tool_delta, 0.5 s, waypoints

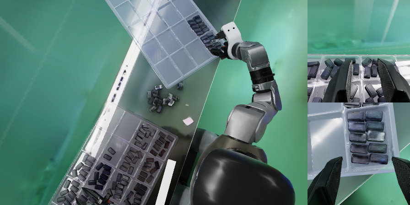R 244 824 391, -31 82 48, 88 7 46, 59. L -218 760 -115, -81 30 49, 51 -4 86, 29. Camera 881, 0 98 22, 100 0 0

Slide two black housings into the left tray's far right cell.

R497504505501500500501 L500500500500500500499
